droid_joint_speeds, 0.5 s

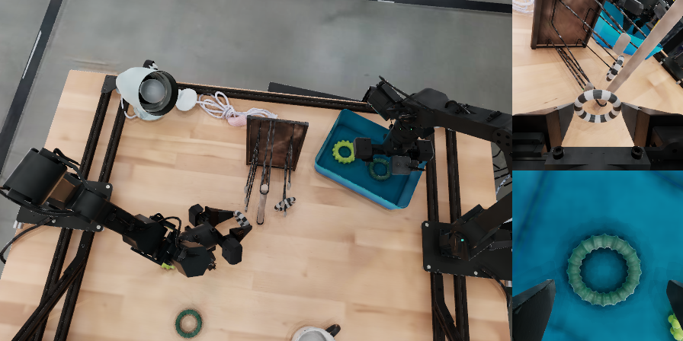R joints -49 100 56 -53 -4 -145, 192 -288 43, -14 -2 -99, -8 100 -1, 79. L joints -19 110 36 33 -48 114, -8 62 60, 52 -73 -44, -55 -68 48, 60. Camera -168 18 910, 32 2 -95, 11 -99 2

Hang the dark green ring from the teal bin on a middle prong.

[0.02, 0.08, -0.12, 0.20, 0.00, 0.02, 0.00, 0.22, 0.02, -0.08, 0.24, 0.17, 0.18, 0.75]
